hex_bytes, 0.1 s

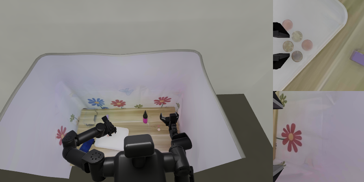R 242 1083 531, -4 30 95, 100 -4 6, 107. L -256 1373 451, 1 100 0, 83 -1 56, 36. Camera 1388, -2 82 57, 100 2 0

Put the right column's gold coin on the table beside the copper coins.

80080080080080080000080080080080580580FDF6
